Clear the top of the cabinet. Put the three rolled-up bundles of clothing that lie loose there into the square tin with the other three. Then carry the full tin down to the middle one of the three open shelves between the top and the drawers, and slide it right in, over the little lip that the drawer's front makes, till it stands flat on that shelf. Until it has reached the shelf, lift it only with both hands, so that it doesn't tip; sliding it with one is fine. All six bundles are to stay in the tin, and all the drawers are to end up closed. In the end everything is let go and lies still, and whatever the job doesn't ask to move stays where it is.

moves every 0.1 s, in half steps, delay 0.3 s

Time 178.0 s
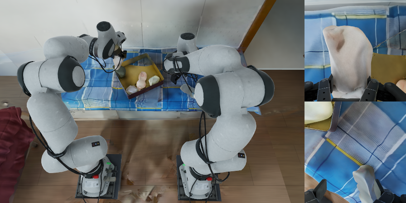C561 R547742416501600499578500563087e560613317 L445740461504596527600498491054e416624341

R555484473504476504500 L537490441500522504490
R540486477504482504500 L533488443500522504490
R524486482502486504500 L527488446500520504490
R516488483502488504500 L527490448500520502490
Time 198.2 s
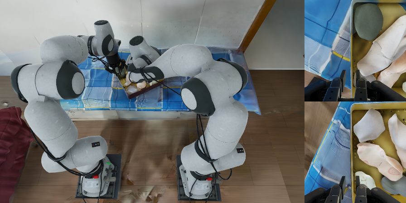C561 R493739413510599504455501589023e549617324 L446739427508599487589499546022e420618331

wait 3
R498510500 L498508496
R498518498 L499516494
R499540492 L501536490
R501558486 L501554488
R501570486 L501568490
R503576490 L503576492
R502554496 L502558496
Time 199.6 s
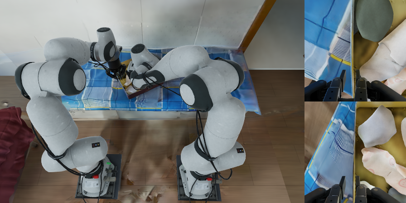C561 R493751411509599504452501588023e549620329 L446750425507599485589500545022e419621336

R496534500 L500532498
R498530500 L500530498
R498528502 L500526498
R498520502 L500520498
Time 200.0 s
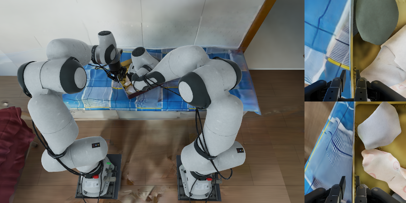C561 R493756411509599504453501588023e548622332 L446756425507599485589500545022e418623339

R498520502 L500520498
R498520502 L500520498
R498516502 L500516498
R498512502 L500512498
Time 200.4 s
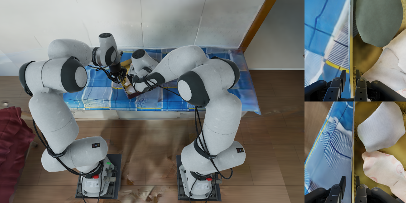C561 R493759411509600504453501588023e548623334 L446759425507599485589500545022e418624341

R498508504502504498478 L500506498506498501478
R497506506502504498478 L500504498506498501478
R495504506502504498482 L500502496504498500481
R498506502500504498492 L498500496502498500490
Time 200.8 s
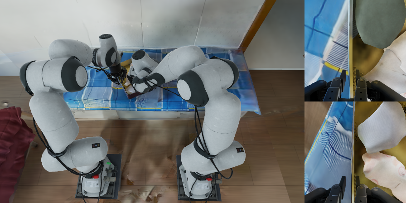C561 R493761411509599504453501588021e547624335 L446761426507599485589500545021e418625342

R500504500 L498498496
R500504500 L498498496
R500504500 L498498496
R500504500 L498498496
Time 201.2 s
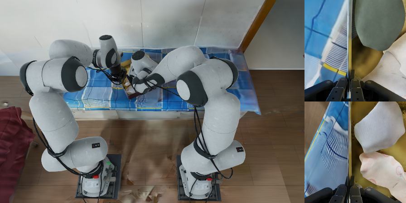C561 R493761412509599505453500588005e547624335 L446761426507599487589500545004e418624342

R500504500 L498498496
R500504500 L498498496
R500504500 L498498496
R500504500 L498498496
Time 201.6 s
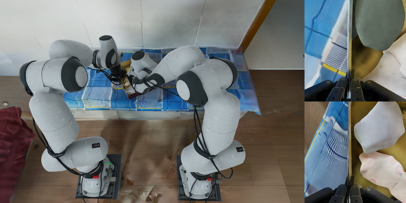C561 R493761412510599505454500589005e547624335 L446761426507599487589499546004e418624341

R500504500 L498498496
R500504500 L498498496
R500504500 L498498496
R500504500 L500498496
R500504500 L500498496
R500504500
R500504500
R500496502500500498496 L500492498502502500496
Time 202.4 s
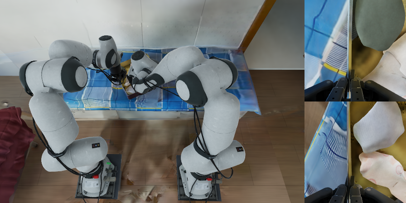C561 R493761412510599505454500589005e547624335 L446761426507599487589499546004e418624341

R502488502504500498496 L502486498504502498496
R502474496506502497496 L503472494506502499496
R503460490508502497496 L505458494508504497496
R505452462506506497496 L510452475508508497496
R508448434504510496496 L518452459507514495496
R512452435502510498496 L521462464505514494496
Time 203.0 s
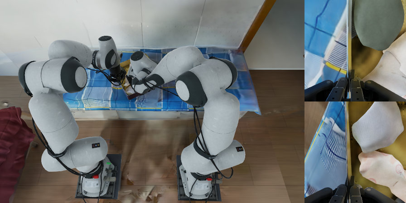C561 R492761412511599506455499589005e546624334 L445761424507599488589500546004e418623339

R511454419500512498496 L524468456503518492496
R512456409500514500496 L526472450503520492496
R510458405498516500496 L529474446503522492496
R511458397498516500496 L529474442503522492496
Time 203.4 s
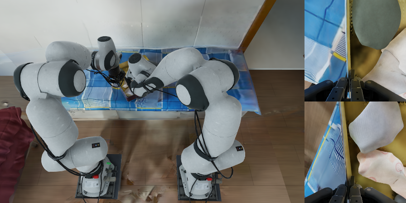C561 R492758406512599507458499591005e546621329 L444757419505599488590501544004e420619333

R509456394500518500496 L531472441503524492496
R509456400500516500496 L531472444503522492496
R509456400500516500496 L531472443503524492496
R509456398500516500496 L533472443503524492496
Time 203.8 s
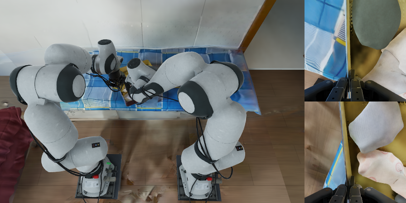C561 R492756393513599504465501594005e546616322 L446755409505599486593501538004e421616327

R508458406502516500496 L533472449503522492496
R506458404502516500496 L533474447503522492496
R507458402502518502496 L535474445503524492496
R506460410502516502496 L534476451503522492496
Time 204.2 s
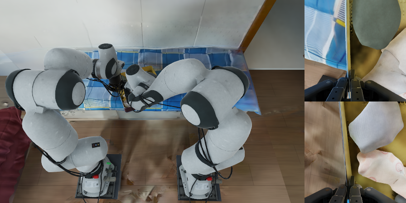C561 R492754379514599501473503596005e546613312 L447754399504599484595501530004e424612320

R508460410502516500496 L537476449503522492496
R508462408502516500496 L537476447501524494496
R507464416502516500496 L536476453501522494496
R508464414502516500496 L538476451501524494496
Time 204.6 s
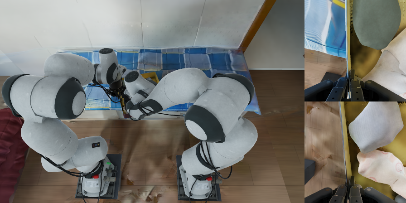C561 R492753367514599498480505598005e547610304 L448753390504598482597500523004e426610313

R508464410504516500496 L541478447501524492496
R509466422504514500496 L540478455503522492496
R507466418504516500496 L540478451503522494496
R508464414504516500496 L543478450501524494496
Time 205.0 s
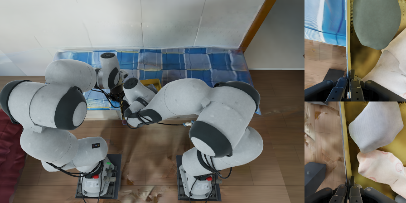C561 R492751352515599494490507599005e548608294 L450752380503598480599500514004e429609305

R506466428504514500496 L540478457501522494496
R507466424504512502496 L539480449501520492496
R507468420504510502496 L537480443501518492496
R505470438504508502496 L532482457501514494496
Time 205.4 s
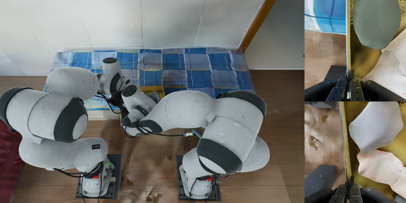C561 R491750340515598491498509600005e551608285 L453752371501598478600500506004e431608298

R506472436504504502496 L528482450501510494496
R504472432 L525482444501508494496
R505476422502502502496 L524488432501508494496
R503478418 L523490426501506494496
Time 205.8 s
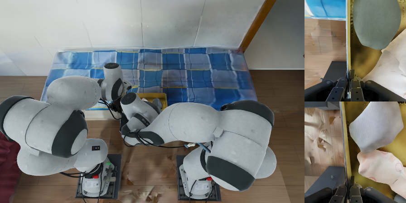C561 R491748328515598489503511599005e554608277 L454751361501597476600500500004e432608289

R504492430504500504496 L522500438501506494496
R503504442504500504496 L520512450503506494496
R503526462506500505496 L521532470505506494496
R504548478508502505496 L521552488505506494496
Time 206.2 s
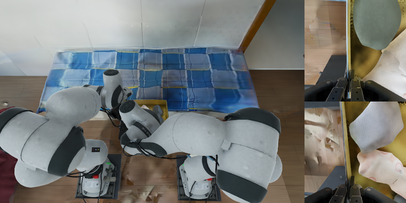C561 R491748316516598486504513599005e558608272 L454752349501596474600499499004e432608280

R503570492508502505496 L522572502507506495496
R502584498508502505496 L521588508507508495496
R504566502504502502496 L523572512505508494496
R508570505504502500496 L525578514503506494496
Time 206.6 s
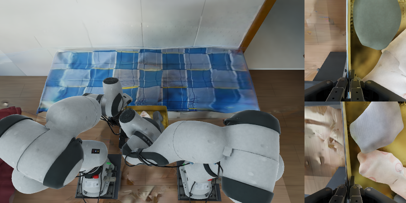C561 R491753309516598487503512599005e557609271 L454757342501597474600499500004e432609277

R509576509506502499496 L524582518505506492496
R509564511506502499496 L524568520505504494496
R507572507506502501496 L523574516505504494496
R508580505508502501496 L523580514505506494496
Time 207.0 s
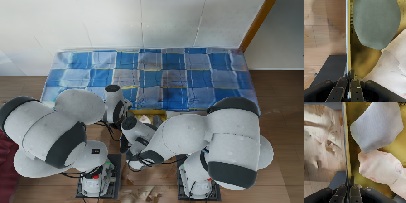C561 R490764307514598489503511599005e549608281 L454767341500597476600499499004e433608289

R508570505508504501496 L525570514505506494496
R508578499508504501496e441542623 L525578510507504495496
R505588494508506501493 L522586506509504493494
R501584490506506501491 L522586504509504493492
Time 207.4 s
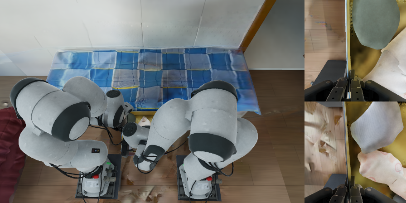C561 R491774308515599494502506600007e540611296 L454776341500598480600499498005e433609305

R501586492506506499488 L522588506509504493490
R502584502508504497485 L519586512509506493487
R504564520506500497483 L518572528507508495484
R503542536504502496484 L520554546504506496484
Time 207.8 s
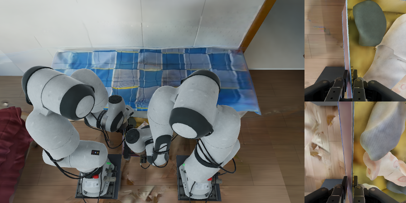C561 R491785309513599499503501600017e531617310 L455785343500599485600499499015e433613320

R503518558504504498486 L520534566502506496486
R505500575504504500487 L521520582502506496487
R505492583504502502488 L520512588500508496487
R507486585502500502488 L518510588498508498488
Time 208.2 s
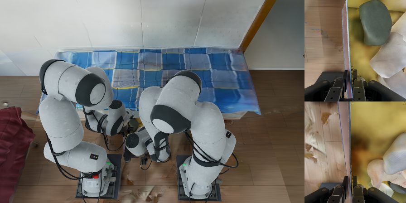C561 R491795310515599501503499600013e521624316 L455793344501599488600499499013e437620332

R509486585 L517510586498508498490
R509486581 L515512580498508498490
R508488565 L514512564498508498490
R507492555 L513518553498508498490
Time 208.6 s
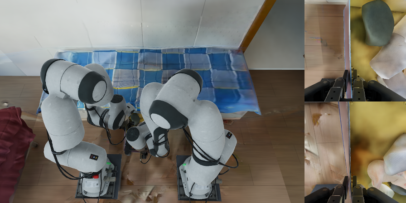C561 R491796319515599501505498600012e521626320 L456793354502599489600498500012e437621334

R506496547 L512522545496508498490
R506498545 L512524543496508498490
R508500549 L512526547498506498490
R507500553 L514526551500506498490
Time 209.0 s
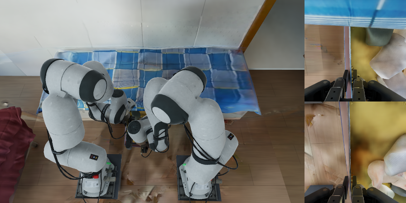C561 R492796326514599501505498600012e523626323 L456793361502599489600498499012e437622336

R509502557 L515526554502506496490
R511500559 L517524556504508496490
R513498561 L517522558504508496490
R514498566506498499491 L519522560504508496490
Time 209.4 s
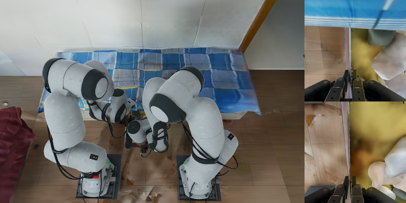C561 R491798326514599500504500600010e522628325 L456795361502599487600498500011e437624338

R516494566506498499491 L519518560506506497490
R516490566508498497492 L521514560506506497490
R518486566508498497492 L521512560507506495490
R516484566508498497493 L521510560507506495490
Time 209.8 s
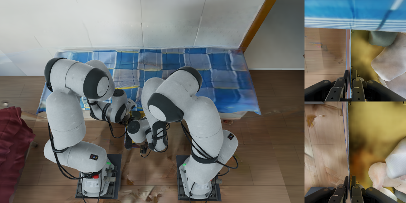C561 R490800326514599499504501600009e521630326 L455797361501599485600499499010e438625340

R516482568508498497493 L521508560508506495490
R516482568508498497493 L521508560508506495490
R516482568508500499493 L521506562508506495490
R516482568510500499493 L521506562508506495490
R516480568510500499493 L521506562508506495490
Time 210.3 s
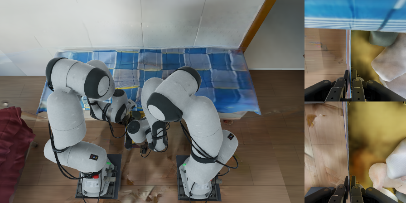C561 R490801326514599498504501600008e520630327 L455798361501599485600499499010e438626341

R516480568510500499493 L521506562508506495491
R516480568510500497493 L521504562508506495491
R514480567510500497493 L519504562508504495491
R514480567510500497493 L519504562508504495491
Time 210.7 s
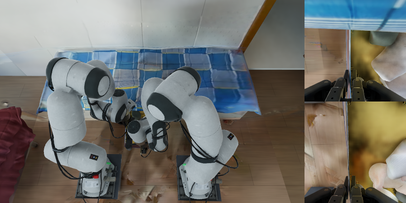C561 R491801326514599498504502600008e520631327 L455798361501599485600499499010e438626341

R500500500500500500493 L500500500500500500491
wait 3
R504494502
R504492502
R504492502
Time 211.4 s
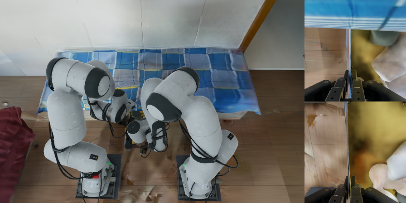C561 R490802325514599498503502600007e520631327 L455799361501599484600499499009e438626341

R504492502
R504492502
R504492502
R504492500 L502500498
R504492496 L502498496
R507490491504500496494 L505498488502500496491
R509488485505500494494 L506496482505498494491
R512486481507498493494 L506496476507498493491
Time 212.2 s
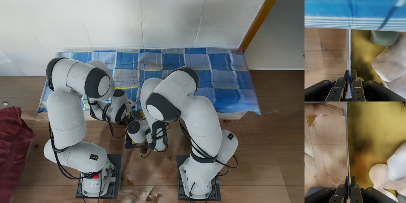C561 R490802325514599497504502600007e519632327 L455799361501599485600499499009e438626341

R512486481509498491494 L506494474507496491491
R515484487511498487494 L506492478509496489491
R517482491513498487494 L508492483509496489491
R514484495511498489495 L505492488509496491491
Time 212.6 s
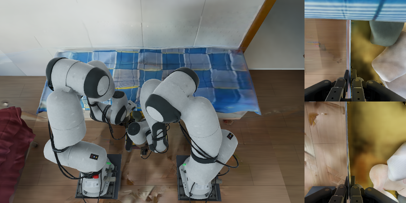C561 R491802323515599498504502600006e519631326 L456799359503599486600497498009e437626341

R514484497511498489495 L507494489509498491491
R516484497513498487495 L509494491509498489491
R514486497511498489495 L509496491509498489491
R512488497511498489495 L507498491507498491491
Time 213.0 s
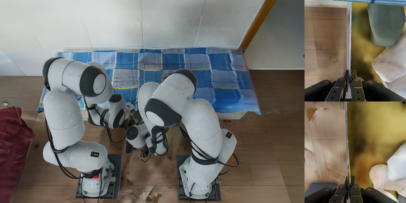C561 R493801321519598502503498600006e518630322 L458798356507599490600493500009e434626342

R510490499509498493495 L505500494505500492491
R508492501507500493495 L504502496
R508492501505500494495 L506502501
R508492503505500494495 L506502501
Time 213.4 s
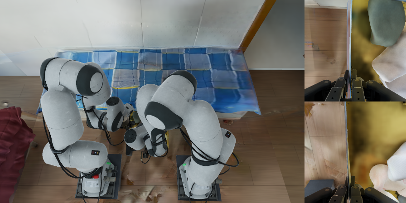C561 R494800320522597505502495600006e517629320 L458797355510599493599490500009e432626342

R508492503505500494495 L504502500
R506494501 L504504498
R502494498 L500504496
R500496498 L498504496
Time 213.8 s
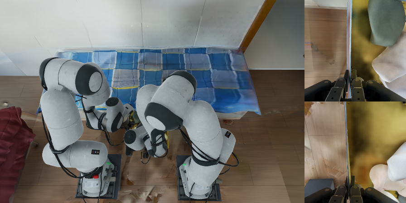C561 R495800320523597506501493600006e517628319 L459797355512599494599488501009e431626343

R498496498 L496502498
hold
hold
hold
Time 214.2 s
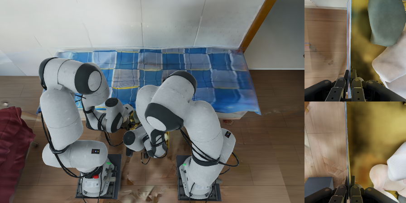C561 R496799320525597507501492600006e517628319 L459797354513599495599487500009e430627344

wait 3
R498498500
R498494500500502498495 L498498502498502500492
R494486499498502496495 L498494504498502496492
R492478501499504492495 L495490506499504494492
R492482503499500494494 L494490503499502494492
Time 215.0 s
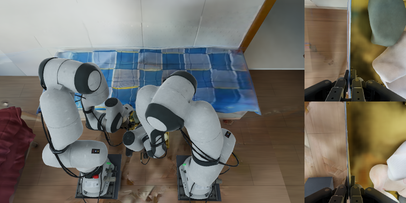C561 R495799320525596508502492600006e518627318 L459797354513599494599487500008e429627344

R491482507496500496494 L491490507499502494492
R493486507496500496494 L493488507497502494493
R495488508496498496494 L497490508
R497490512496498496494 L499488512
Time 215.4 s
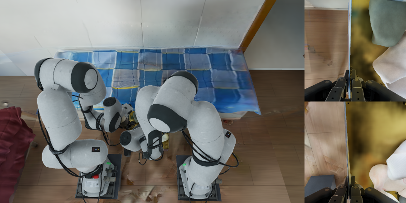C561 R494796320529596508504491599006e519626317 L459796355516599494599484498007e426627344

R499494516 L499488514
R499496516 L501488516
R498498518 L501488516
R499498516 L501488516
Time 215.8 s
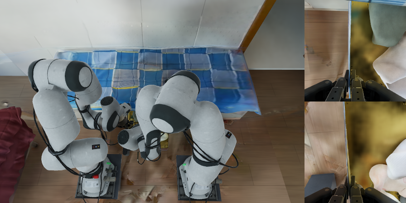C561 R494794320530595507505491599007e520625316 L458795356519598494598481497007e421627344

R497500514 L499490514
R497500510 L499490510
R497502508 L497490508
R497502508 L497492508
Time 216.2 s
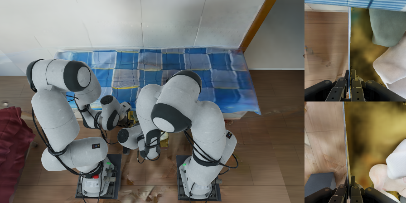C561 R494793322531595507506491599007e521624317 L459795357519598494598480497007e421626344

R495502508 L497492508
R497502508 L499492508
R498504504 L499492506
R500504500 L502494502
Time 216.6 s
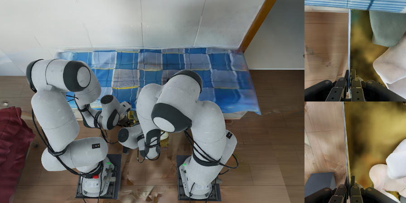C561 R494793322531595507505491599007e522624317 L459795357519598493598481497007e420626344

R500506498 L504496498
R500506496 L504498498
R498506496
R498506496
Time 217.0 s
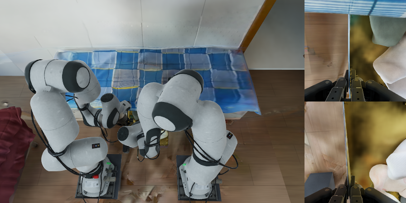C561 R494792323531595507505491600006e522624317 L458794358518598493598481497007e420625342

R498506496
R498506496
R498508498
R496508500 L500500500
R496510504498500504496 L501500506500500504493
R497512510497502506496 L501502512
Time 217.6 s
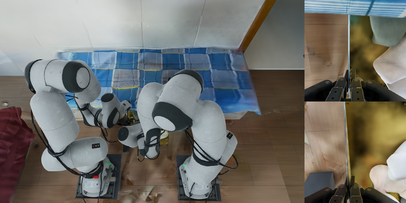C561 R494792323531595507504492600006e522624317 L458794358518598493598481497007e421625342

R498512520497502508496 L502502522499500506493
R497512532497502510496 L501504532497500508493
R498514540497500510496 L502506540497498508493
R500514546497500508496 L502506544499498506493
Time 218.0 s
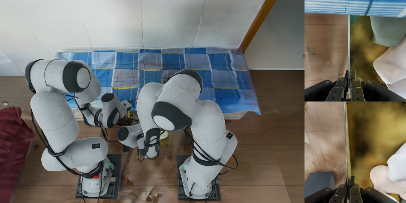C561 R494793323531595506504492600005e522624318 L459794359518598492598482496007e421625342

R501512536499498506496 L501506534
R499516530499498506496 L499510530
R498520526499498506496 L498514524
R498522522499498506496 L500518520
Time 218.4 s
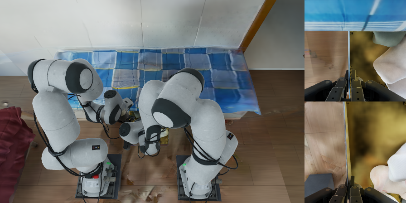C561 R494794327529596504506494600005e523625320 L459794363515598492599484495007e423625342

R500524520499498506496 L502522518
R500528518 L503526516
R501528516 L503526516
R501528514 L503526514
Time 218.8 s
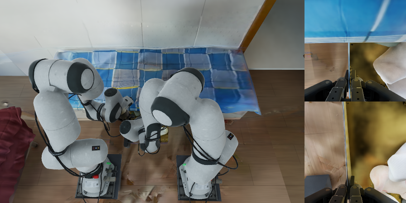C561 R494795331529596505506493600005e523626322 L459794366515599492599485495007e424625342

R501526512 L503524512
R499522508497498508496 L503520510497500506493
R497518506497498512496 L503516508499500508493
R497516506497498516496 L503514508499498512493
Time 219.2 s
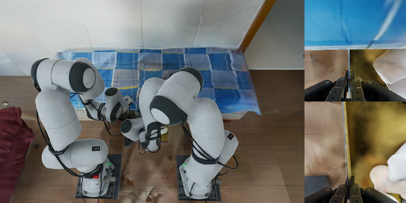C561 R494797332528596505505493600005e522627323 L459796368515599492599485496007e425626344

R500512504496496520496 L503510508501498514493
R498506504496496522496 L503508506501498516493
R496502502496498524496 L503504506501498516494
R496498502496498518496 L501502506501498512494
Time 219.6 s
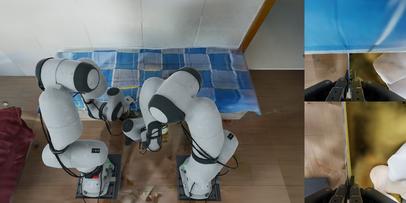C561 R494798333526596504505495600005e521628324 L458797368512599491599488496007e428627345

R494498499499500514496 L501500506499498508494
R492496499499500510496 L499502506
R492496499499500510496 L497502506
R492496499499500510496 L497502506
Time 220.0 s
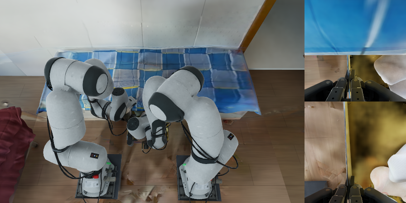C561 R495800333519598502503497600005e522629326 L459798368505600491600495496005e436627343

R494496499499500508496 L500502504
R496496500 L502502504
R498496500
R498496500
